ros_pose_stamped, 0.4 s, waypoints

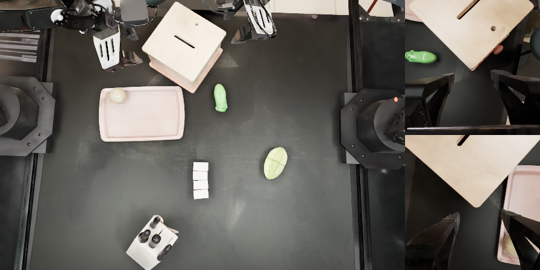R -155 -148 118, -9 44 -89, 97 22 1, 53. L -214 75 119, 11 -45 -88, -97 -24 0, 53. Camera 130 13 766, -14 0 -99, -3 100 1
right_pose: {position: {x: -0.1552, y: -0.1480, z: 0.1183}, orientation: {x: -0.605, y: -0.761, z: -0.149, w: 0.179}}
right_gripper: {position: 0.0526}
left_pose: {position: {x: -0.2140, y: 0.0750, z: 0.1186}, orientation: {x: 0.763, y: -0.600, z: 0.189, w: 0.148}}
left_gripper: {position: 0.0526}

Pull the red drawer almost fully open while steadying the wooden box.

right_pose: {position: {x: -0.1592, y: -0.1487, z: 0.1196}, orientation: {x: -0.601, y: -0.763, z: -0.148, w: 0.185}}
left_pose: {position: {x: -0.2147, y: 0.0738, z: 0.1233}, orientation: {x: 0.763, y: -0.599, z: 0.189, w: 0.154}}
